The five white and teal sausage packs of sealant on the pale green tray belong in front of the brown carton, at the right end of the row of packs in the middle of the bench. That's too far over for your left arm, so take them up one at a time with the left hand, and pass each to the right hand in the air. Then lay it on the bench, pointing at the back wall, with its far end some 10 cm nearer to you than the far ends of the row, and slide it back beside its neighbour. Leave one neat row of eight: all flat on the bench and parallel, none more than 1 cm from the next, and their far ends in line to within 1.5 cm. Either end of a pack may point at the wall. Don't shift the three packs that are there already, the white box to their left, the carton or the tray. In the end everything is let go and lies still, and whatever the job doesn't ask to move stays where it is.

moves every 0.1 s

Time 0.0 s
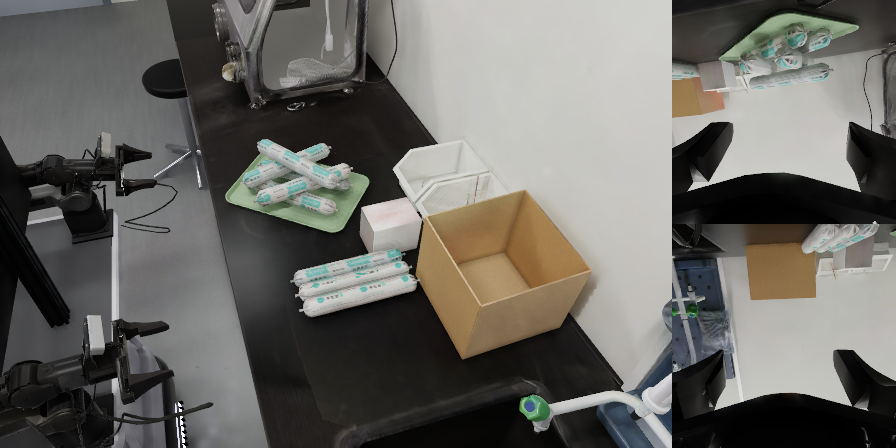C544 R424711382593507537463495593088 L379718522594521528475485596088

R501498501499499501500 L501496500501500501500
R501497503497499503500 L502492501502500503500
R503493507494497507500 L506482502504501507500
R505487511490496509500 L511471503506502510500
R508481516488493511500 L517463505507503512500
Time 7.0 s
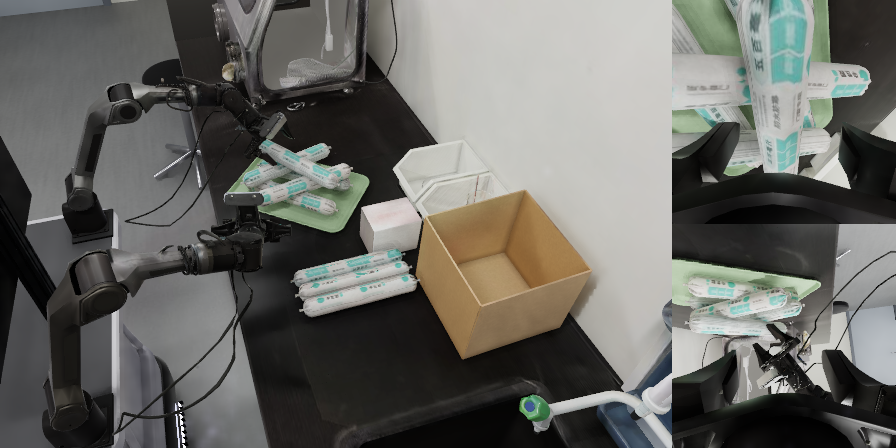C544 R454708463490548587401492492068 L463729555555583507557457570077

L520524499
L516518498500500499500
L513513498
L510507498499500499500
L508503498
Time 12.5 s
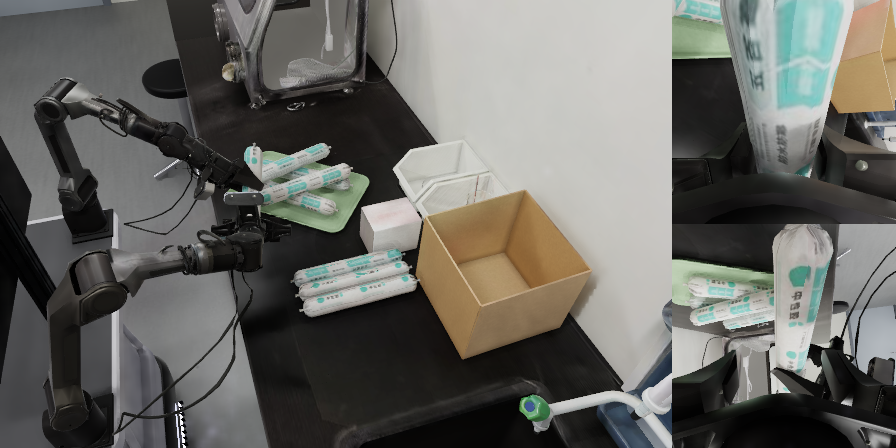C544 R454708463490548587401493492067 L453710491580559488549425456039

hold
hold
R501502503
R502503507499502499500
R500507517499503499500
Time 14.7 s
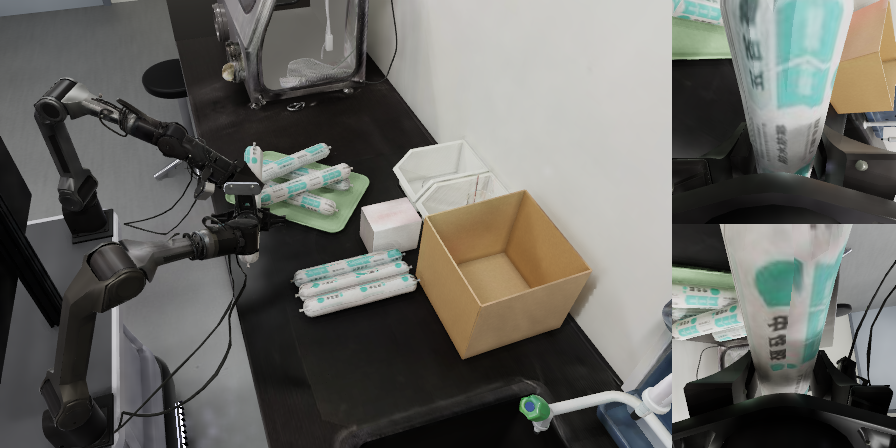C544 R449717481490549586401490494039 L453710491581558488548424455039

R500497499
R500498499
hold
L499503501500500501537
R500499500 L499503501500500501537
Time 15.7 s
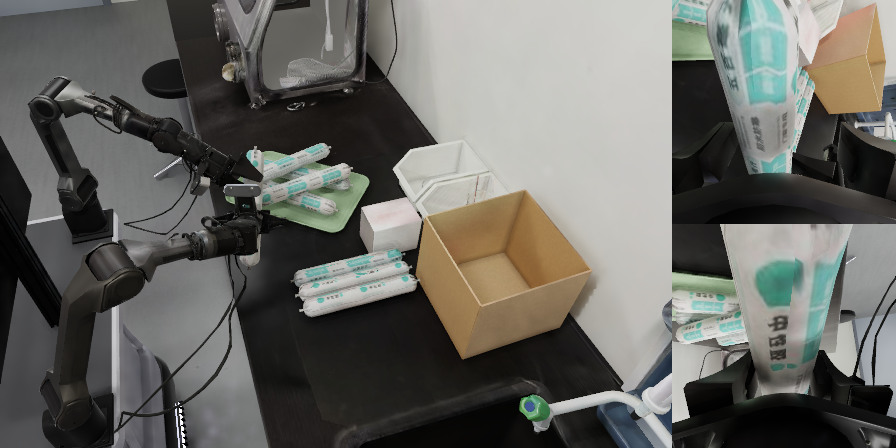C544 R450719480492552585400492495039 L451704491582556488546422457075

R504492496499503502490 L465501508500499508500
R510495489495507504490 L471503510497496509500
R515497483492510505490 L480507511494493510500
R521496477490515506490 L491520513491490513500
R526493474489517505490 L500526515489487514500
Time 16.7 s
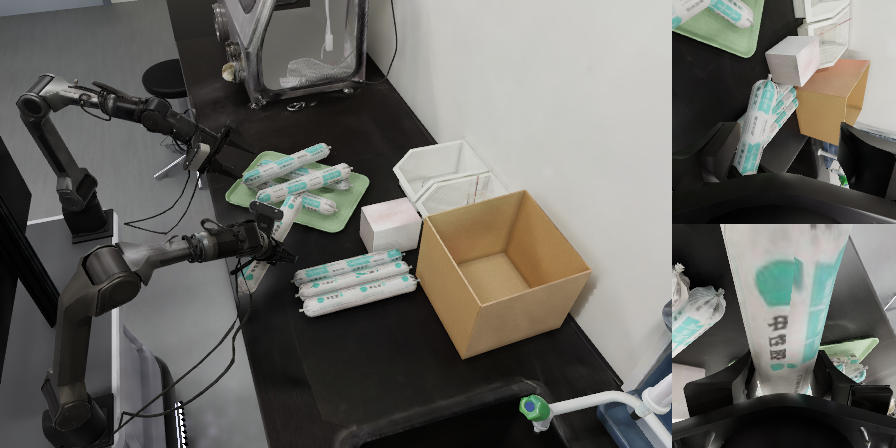C544 R461731459506579561409480536039 L448695498582557493557418499075

R536486469493524496490 L507538517488485516500
R539487468494525494490 L507538518488485515500
R541487467495525492490 L506538518488484515500
R543488467496525489490 L506538518488484515500
R545488466497526487490 L505537518488484515500
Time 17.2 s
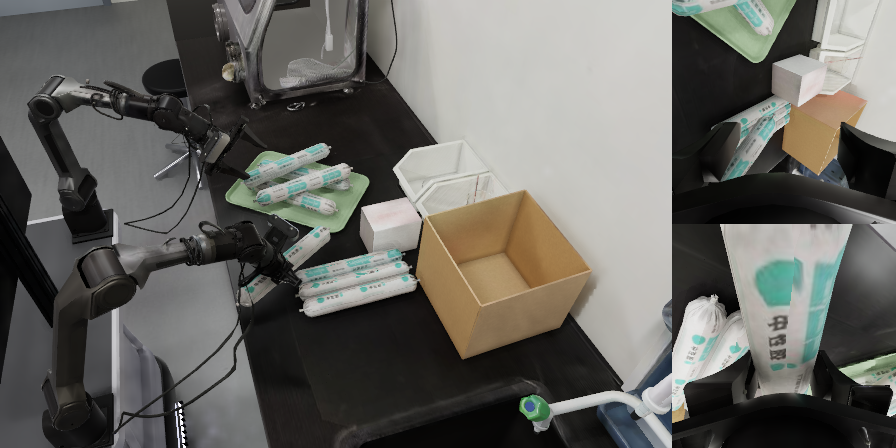C544 R470734445521588543425486564039 L452697503579562498559425530075

R547486466498525485490 L505538518489484514500
R549485465499525484490 L504538519489484514500
R541481477501517484490 L501536515493489513500
R542480477502516482490 L500536515494488513500
R544479475502516480490 L501536516492487513500
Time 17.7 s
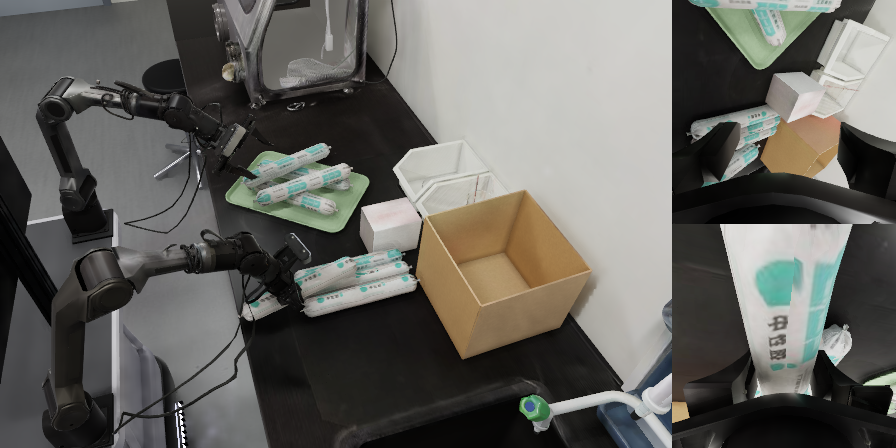C544 R478738432535589529446493584040 L456699507576565502554435553075

R540477482502513481490 L499535514495490512500
R543479478502513481490 L499535516494489512500
R544480476503514480490 L500536517493487513500
R542490479503513482490 L501537519491484513500
R538499484502510485490 L501538520490482513500
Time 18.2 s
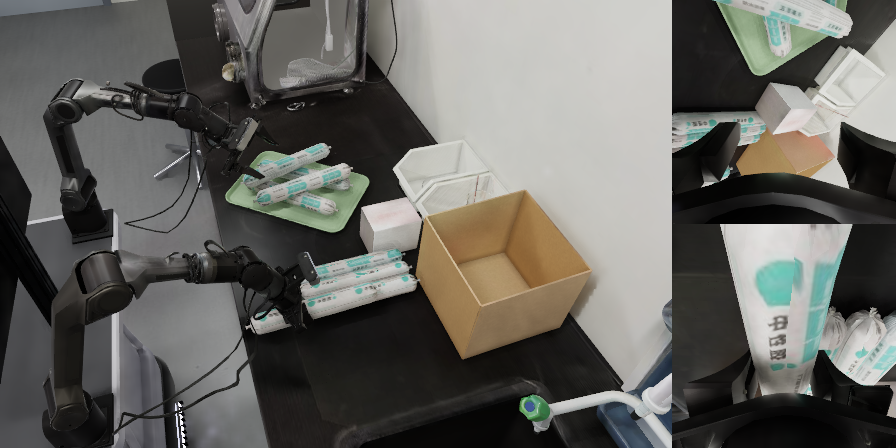C544 R486741421547587518468498595040 L459702510573568506545446571075

R532509495500504490490 L500539521490482513500
R526519504499499493490 L500538521491483512500
R523510507499496492490 L497535517495488512500
R524506509500496491490 L496535517495488512500
R525503512501495490490 L497536519494486512500
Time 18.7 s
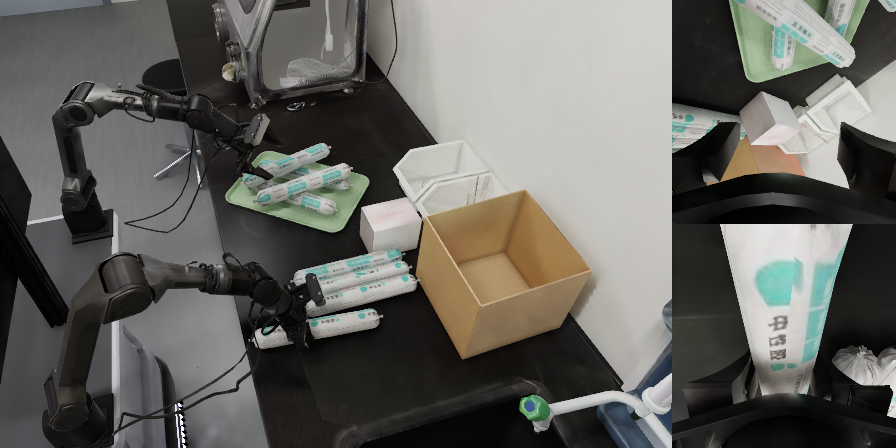C544 R486755419542590513473499596040 L463706515570571510529460587075

R525501512501495489490 L498537521492483511500
R522502511501495489490 L497539522492481511500
R519502508500496491490 L497539523492481511500
R517502506499495492490 L496538523492481512500
R520498506498495493490 L496537524492481511500
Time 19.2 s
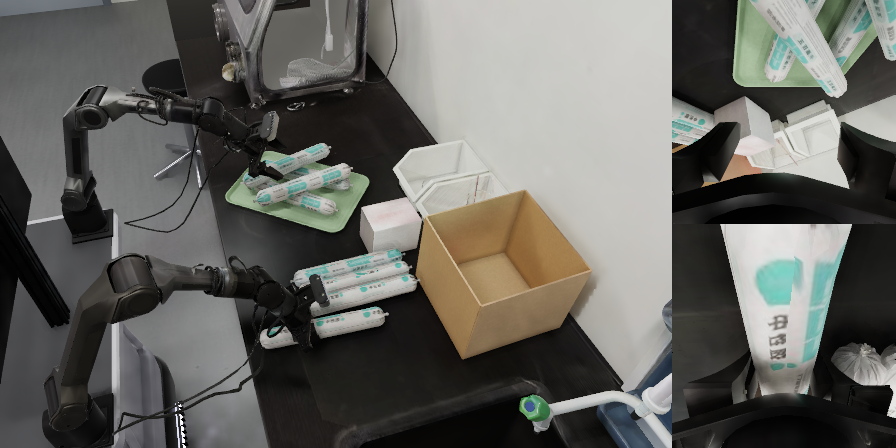C544 R489757421545588515473497596040 L466711520566574515506476597075

R524496507497495493490 L495537523492481511500
R531494509497495494490 L494537523493481511500
R536492509497496494490 L493537523493481511500
R542491510497496494490 L493537524493480511500
R543491509497496494490 L492536524494481510500
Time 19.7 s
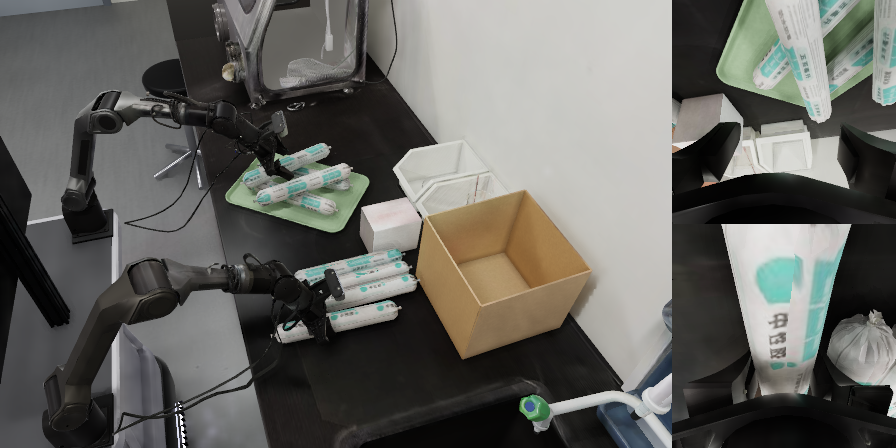C544 R499757426544588515472497596040 L470717525561577519479492598075

R535491505497496494490 L489532520497487511500
R532491504498497494490 L488531519498488511500
R530491503498497493490 L488530519499489511500
R530491502497497493490 L488529518499489510500
R526491501497498493490 L486528517500491511500
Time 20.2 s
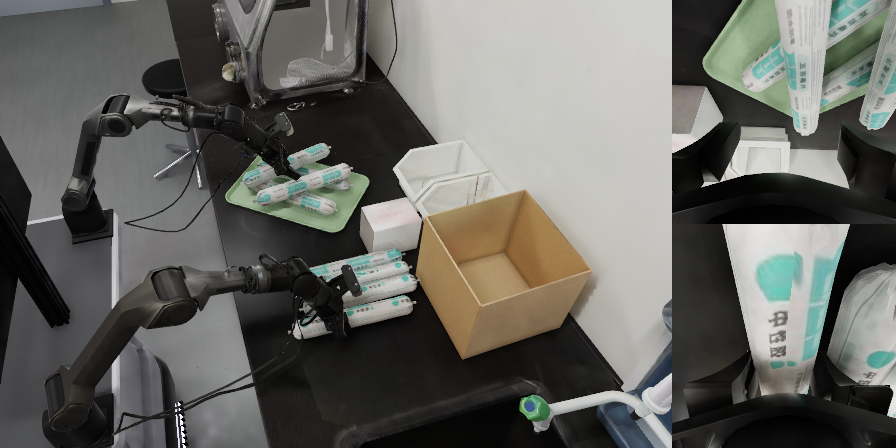C544 R507758429544588516471497596040 L472720528558578522464501593075

R523492500497498493490 L486527516501493511500
R522493499497498494490 L485526516502494511500
R521493499497498493490 L485526516502494511500
R521493499497498493490 L485526516502494511500
R519494498497498494490 L485524515502495511500
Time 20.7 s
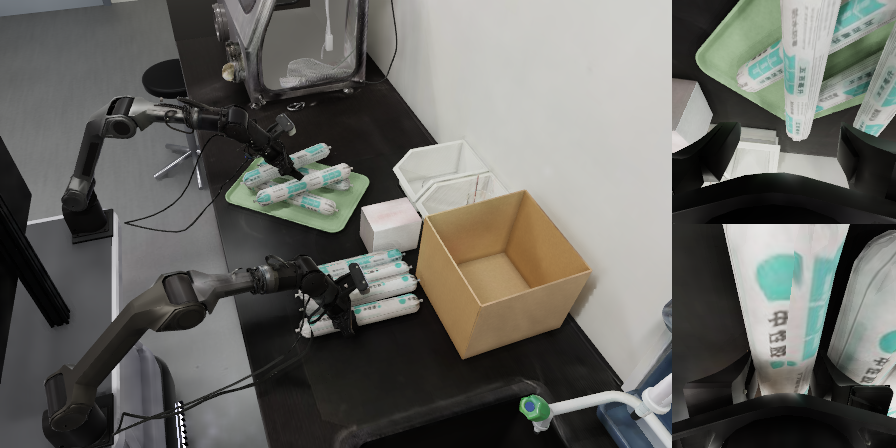C544 R511758430544588516471497596040 L473723530557579523456505590075

R518495498497498494490 L484524515503496511500
R516497497497498493490 L484524514503496512500
R514496497497498493490 L484523513504497512500
R513496497498498493490 L483522513504498512500
R513496497498498493490 L482521512504499511500
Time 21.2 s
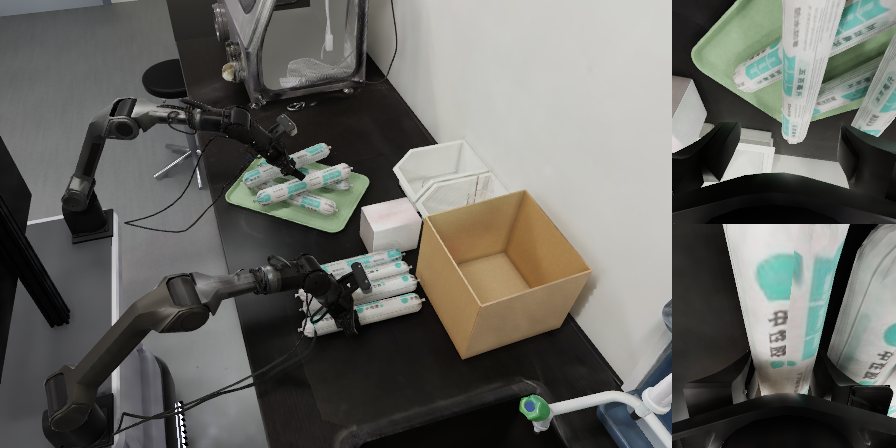C544 R512758431544588516471497596040 L473724530556580524453507588075

R514496496497498493490 L482521512505500511500
R514496496497498493490 L483521512505500511500
R513496497498498494490 L484518510504500510500
R512496497498498494490 L488514506502500508500
R511496497498498495490 L492509503501500505500
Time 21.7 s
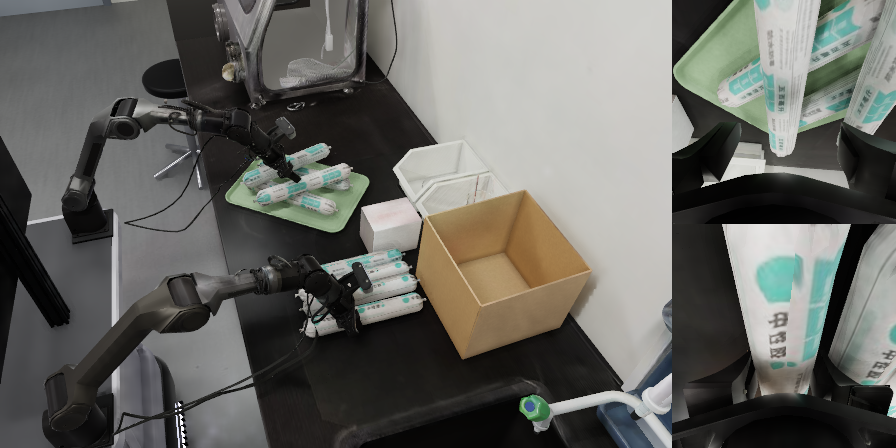C544 R513758430546588516470499595040 L470727533549583526452501588075

R509497498499499496490 L496505501501500503500
R506497498499499497490 L499502500
R503498498
R502498499
R500498499
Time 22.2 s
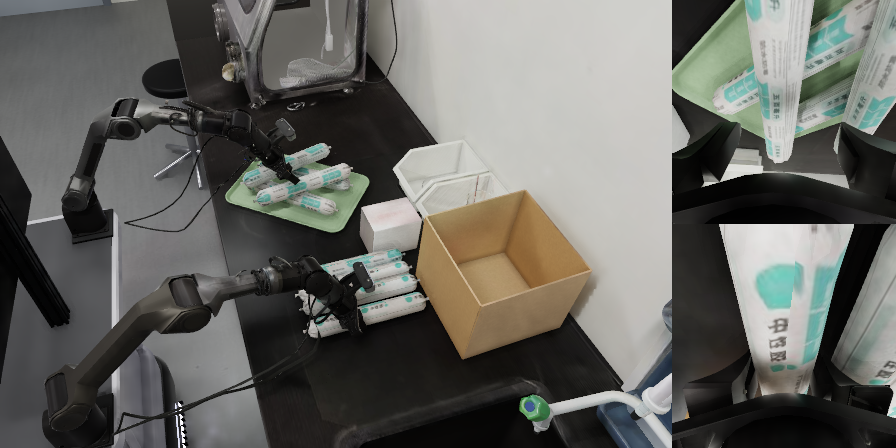C544 R515758430548586515468501595040 L469729533547584527452499588075

R500498499 L501498499
R500498499
R499498499
R499498499
hold
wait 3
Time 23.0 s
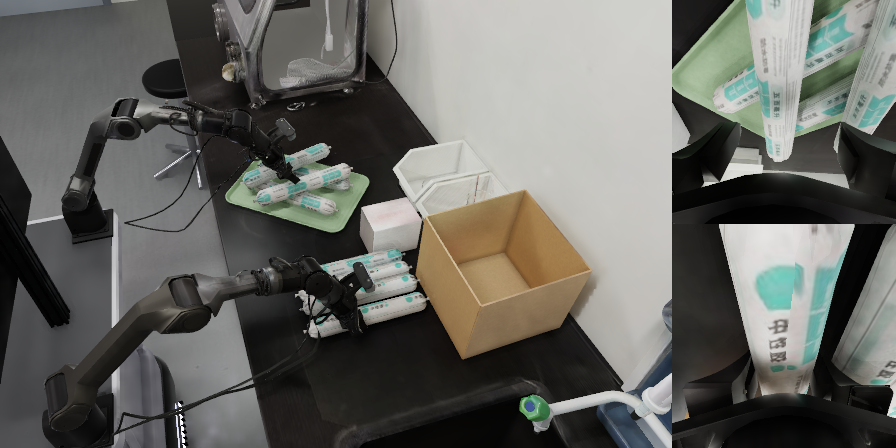C544 R515758430549586516468501595040 L469728534548584527452499588075

hold
hold
R499499499500501501514 L502503501500501499500
R499499499500501501514 L505506501
R499499501501501501509 L509516502
R497501505503500501500 L513525503500501498500
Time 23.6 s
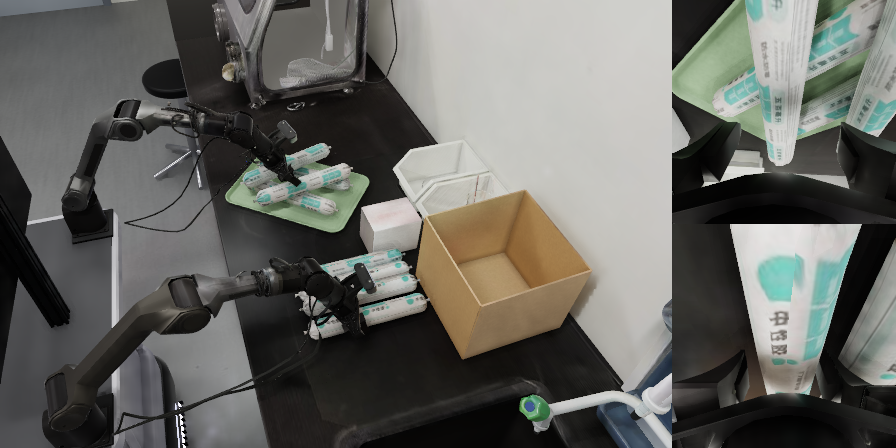C544 R516757429550585515469501595052 L470732533548584527453499588075

R498499508508500502500 L514530505
R499497509512500503500 L513531507
R500497509518500505500 L510528507499499500500
R500496510522500507500 L507525506
R501494510525500507500 L505516505
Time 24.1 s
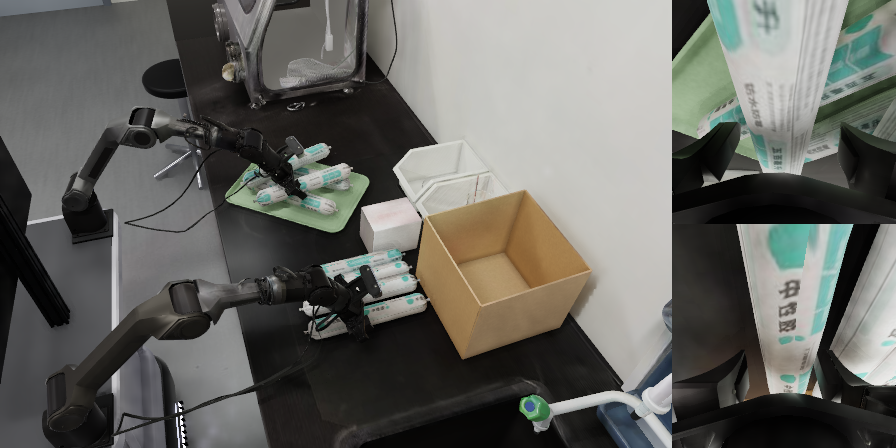C544 R519754429548582531469483594052 L473745535546585527454497589075

R502493510526500508500 L505508504
R502492511526500507500 L504501503499499498460
R502491512526499507500 L503499502499498498460
R501495513524499507515 L502497502499499498468
R499499515521498507515 L500498503499498499484
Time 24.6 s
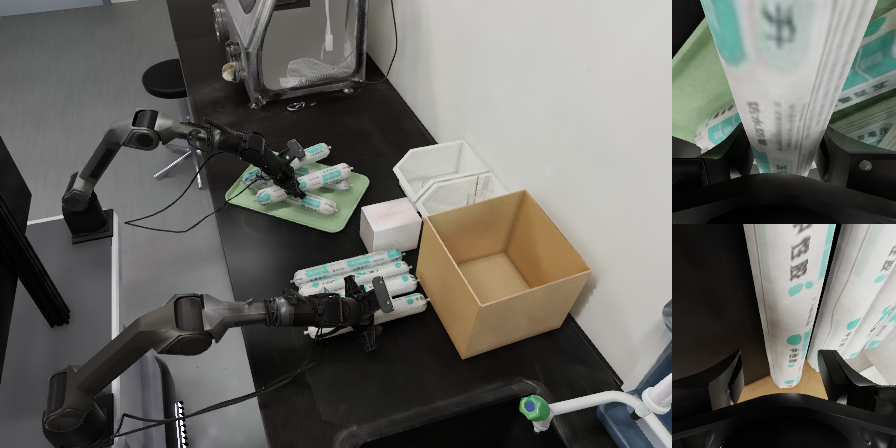C544 R524748428547571552472456585063 L474747535547584526454498589042

R494504520516498507507 L500497503500498499486
R491506526512498506500 L500497504500498499487
R486507534509498506500 L499496504500499499487
R484507540507498505500 L498493503
R483508543507498505500 L495485503500499500490
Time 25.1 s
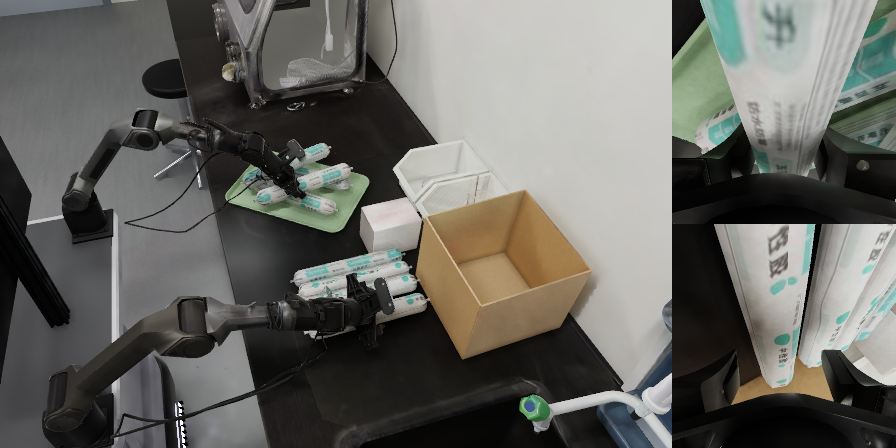C544 R524748433547567557472450582067 L474747535547584526453498588040

R481509543506498506500 L492477502
R481511536506498507500 L488464501
R481512531506497508500 L485452498
R481512529506496508500 L489455497
R481512528505496508500 L495447492502505495490
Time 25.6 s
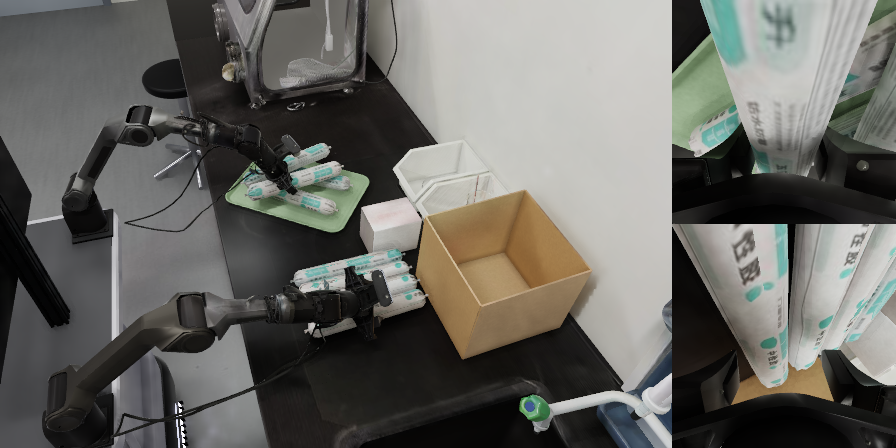C544 R524748436549566557472450582067 L468743536539588527451495587040

R481512527505496509500 L501438488504510492490
R480513527506496509500 L504439483506517491490
R480513526505496509500 L506443479508521491490
R481513521505495509500 L507451475509524491490
R483513515505495508500 L508456472510526492490
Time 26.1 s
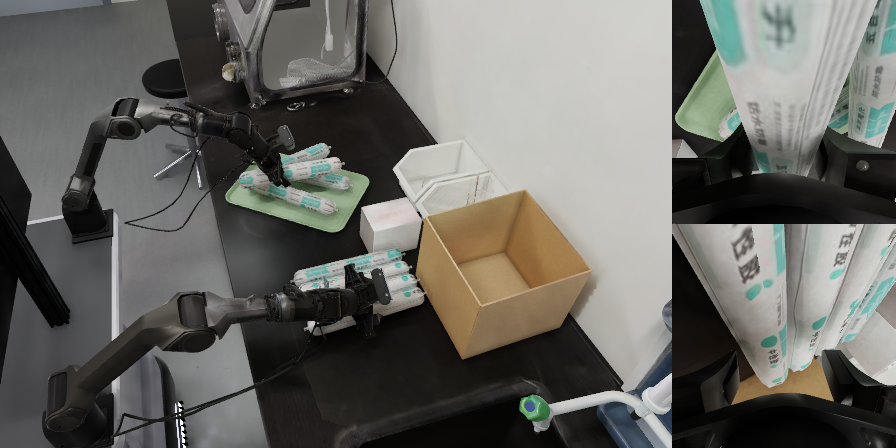C544 R524748438548565559473448581067 L465733532543587523470489595040

R487513502503496508500 L509458471510527491490
R491513491502496507500 L509456472510526490490
R492511486502497507500 L509455472510526490490
R492507485502498506500 L510455472510525489490
R491494484501499505500 L510455472510525489490
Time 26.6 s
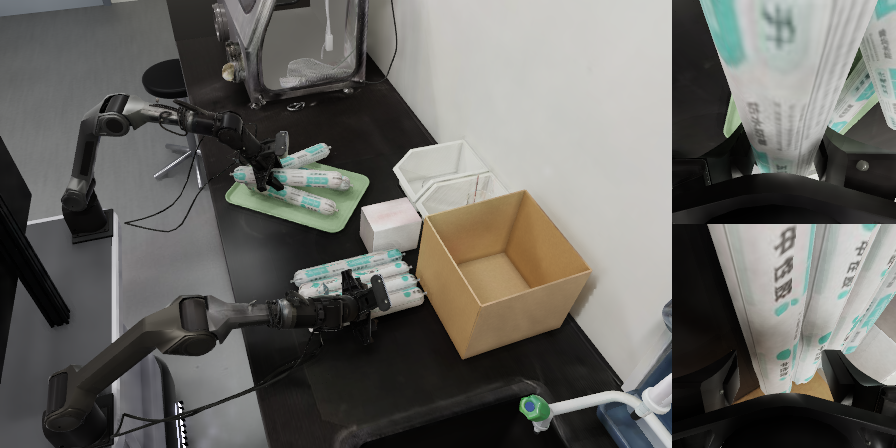C544 R521751436542568561472446579067 L463729524547586518504478597040

R491478482501499504500 L509456471510525488490
R486462485501496501500 L509457471509525488490
R483454487501494499500 L509458472509524487490
R485465491501494499500 L511460477506518487490
R481469498500491498500 L510460477506517487490
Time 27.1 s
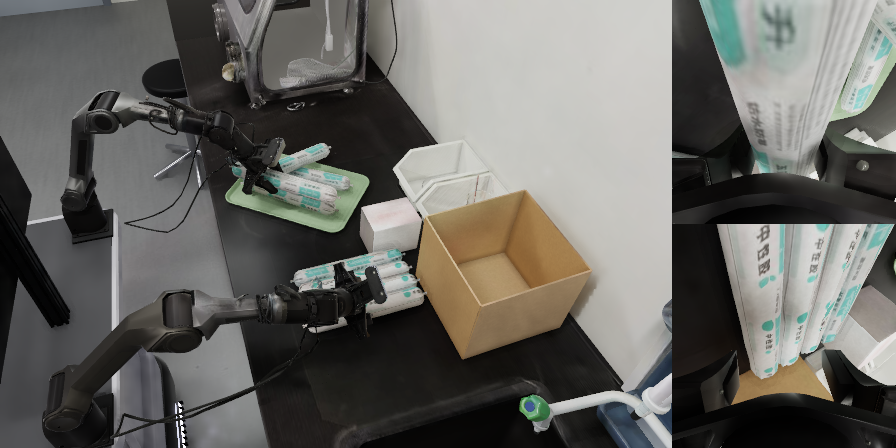C544 R516738432539567563467446578067 L462725517551585512533467588040

R475471502499488497500 L510459475506519487490
R479477502499490497500 L510461478505515487490
R476475506500487496500 L510460476505517486490
R472473510500485495500 L510460473506518485490
R476480508500488497500 L511462477504515486490
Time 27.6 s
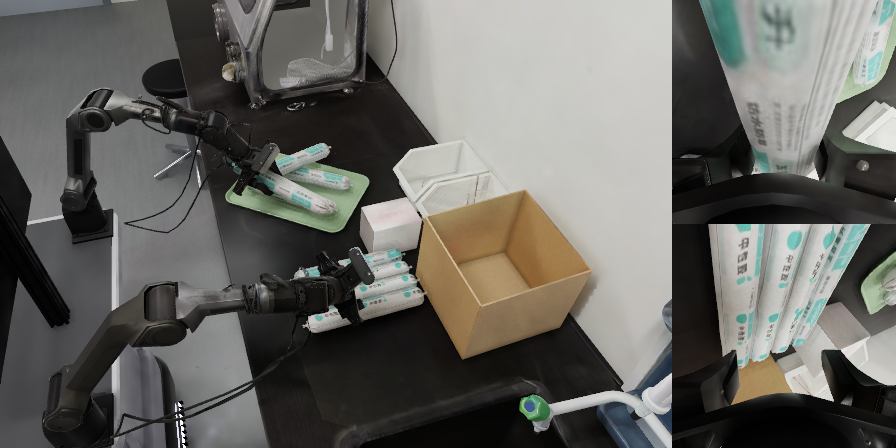C544 R508728434533567566451452573067 L460723512554584508552459575040

R474477511501487496500 L511461475505516485490
R471475512502485495500 L510460473506518485490
R465474513502482494500 L508460471508521484490
R463473515502481493500 L508460469509522484490
R463475515503482493500 L508460469509522484490
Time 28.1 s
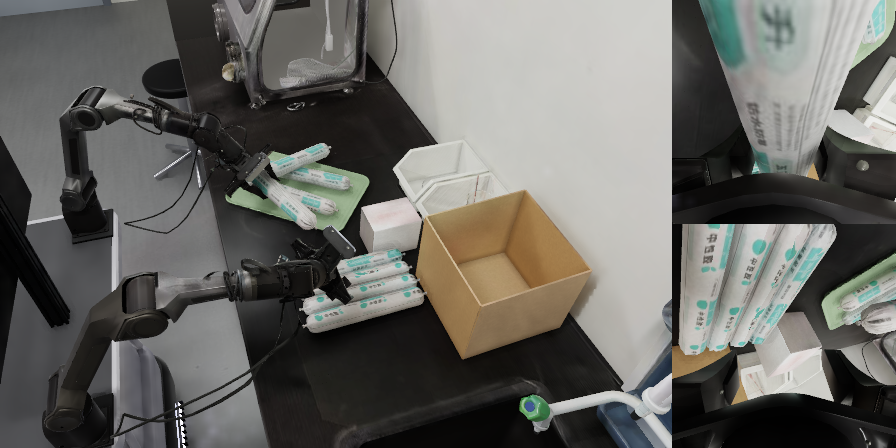C544 R498718438526565571431461561067 L459721506558581503568449552040

R462478515503482493500 L508460469508522483490
R462482514504482493500 L507460469508522483490
R462484514504481493500 L507461469508521483490
R462488514505481493500 L507461469508521482490
R462490515505482494500 L507462469508520482490
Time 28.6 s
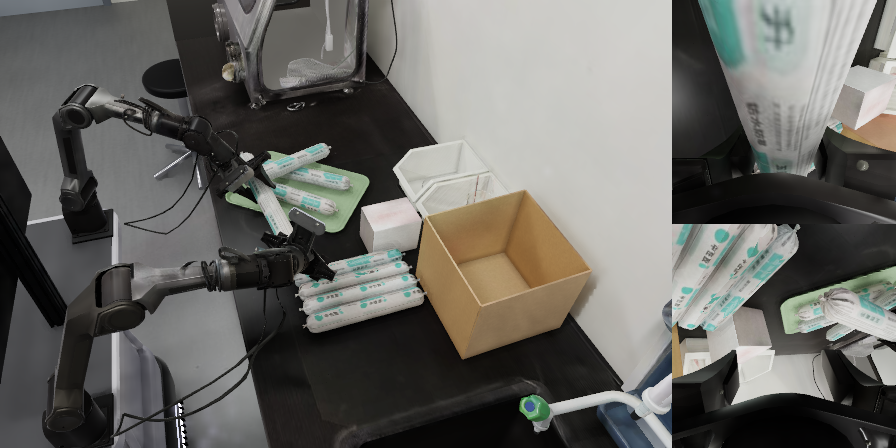C544 R485710443517561577413473541067 L456719498562579497578440520040

R461493515506482493500 L507462470508520482490
R461495514506482493500 L507463470508519482490
R461497514507482493500 L507463470508519481490
R461499513507483493500 L506463470508519481490
R461501513508483494500 L506463471507518481490
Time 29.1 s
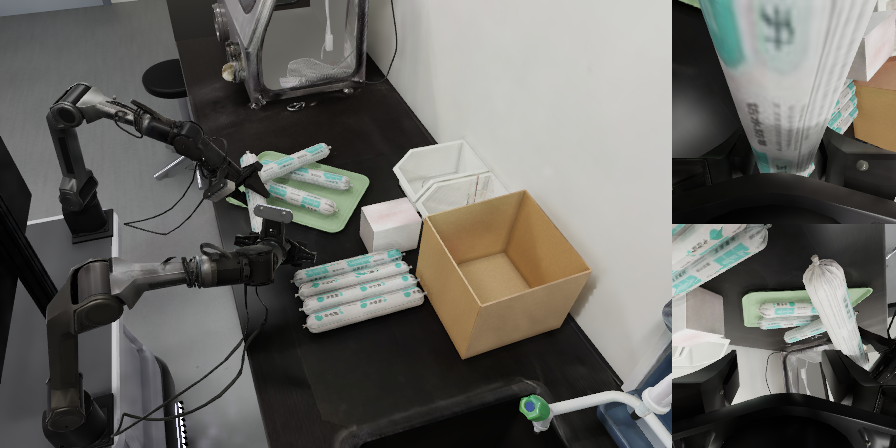C544 R471708447509556582402489518067 L454718491565575490574434484040

R464502512508485495500 L506464472506516481490
R473502510507488497500 L508464477503512483490
R477503509507490499500 L509465479501509484490
R479503508507492500500 L509465481499507484490
R480503507506493501500 L509465482498506484490
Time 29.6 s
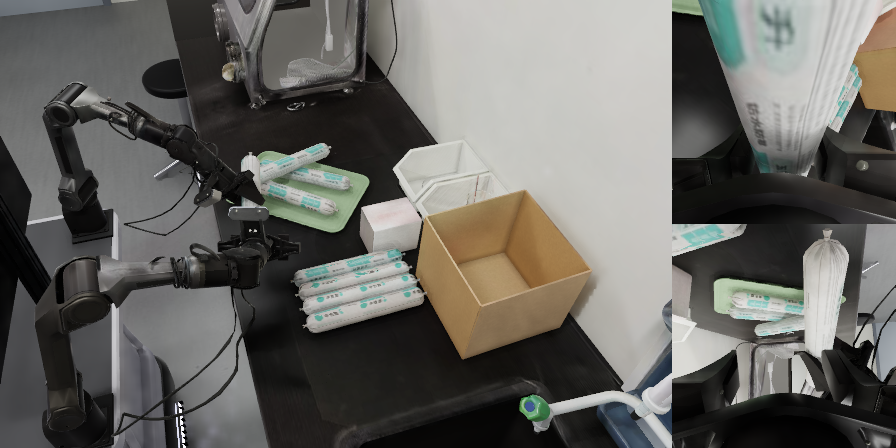C544 R462708450503552585400501503067 L452717486567573486565434463040

R482503507506494502500 L510465483498505485490
R486502506506495503500 L510465484497504486490
R486503506506495503500 L510466484496504486490
R486503506506495503500 L509466484497504486490
R486502506505495503500 L509466484497504486490
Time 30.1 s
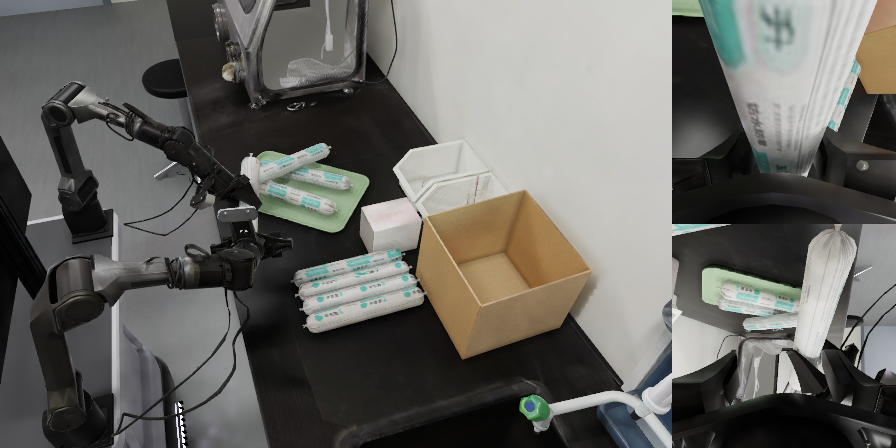C544 R458708451500551586400507496067 L451717483568572484559434454040

R488502505505496504500 L510466485495502487490
R490502504505497506500 L511466487494501487490
R492503504505498507500 L512466489493499488490
R493502504504498508500 L512467490493498488490
R494502503504498508500 L512467490492498488490
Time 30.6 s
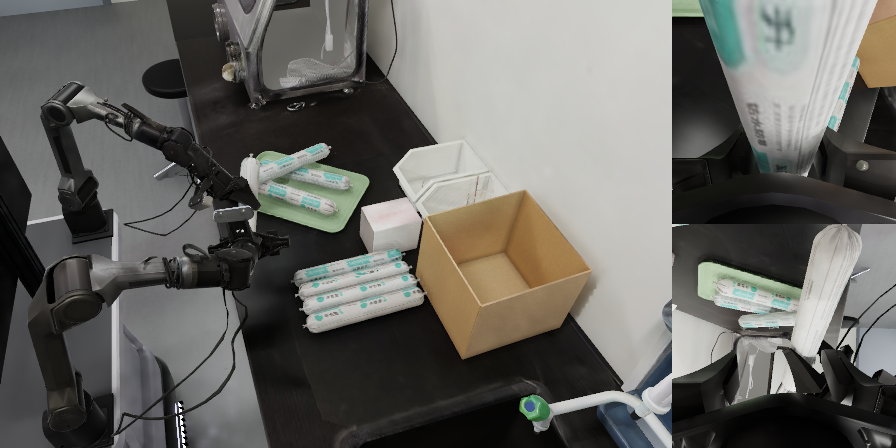C544 R457708451500550587401510494067 L451717482568571483557434451040

R494502503504499508500 L512466490492498488490
R494502503504499508500 L511470492493498489490
R494503503504498508500 L509477494495499492490
R495504501502498506500 L507485497497499495490
R497505500501499504500 L504493499498499498490
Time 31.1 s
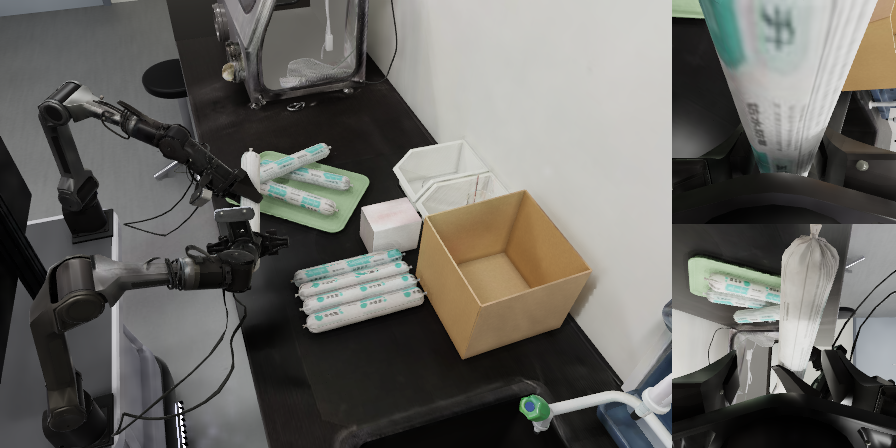C544 R455708452496547588400505493067 L453710480574564480551427456040

R499504499 L502497500
R500502500
hold
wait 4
R501501504500501500500
R503502507500503499500
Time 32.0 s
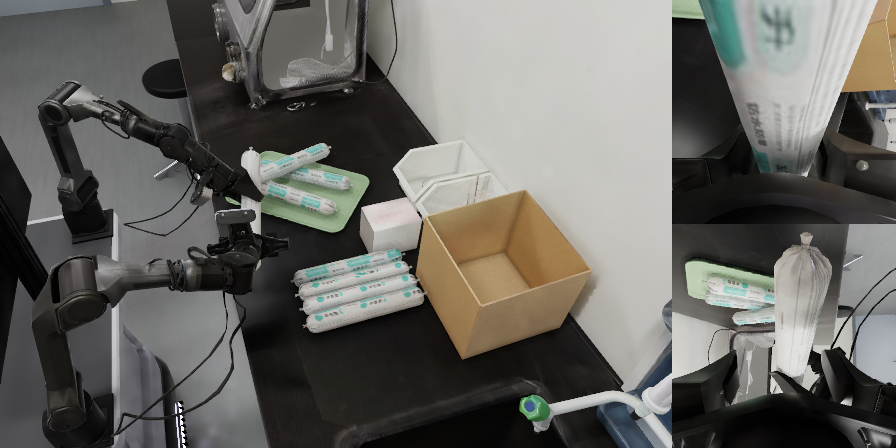C544 R455709452496547588400503493067 L454709480575563480551426457040

R502505518499504499500
R501508527499504499500
R499511534499504499500
R497510538499503499500
R498506534
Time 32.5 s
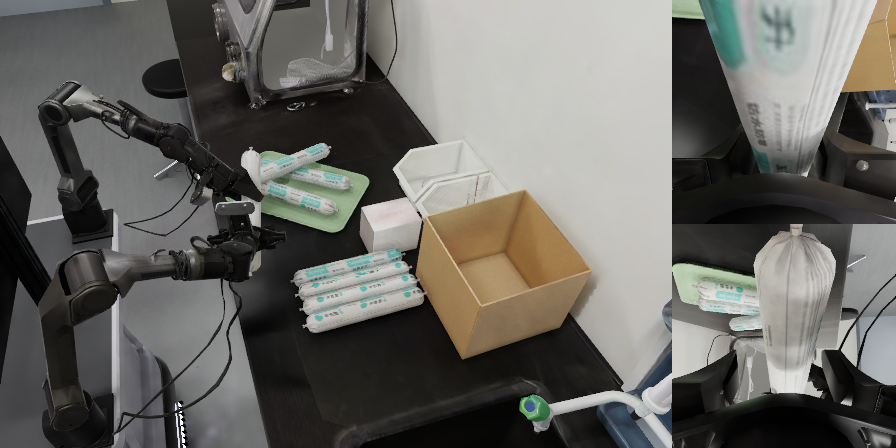C544 R452714464497548588400502495067 L454709480575563480551426457040

R499503528500501498500
R501501519
R502499514
R503496508
R503494505501501497500
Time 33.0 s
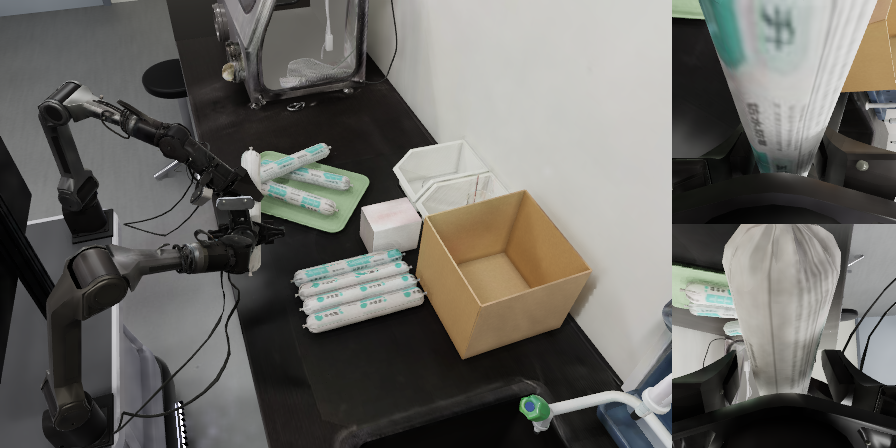C544 R451717470496548587400500495067 L454709480575563480551426457040

R504493503501500497460
R504493503501500496460
R503493502501500496475
R503492502500500496484
R503492502500500496485
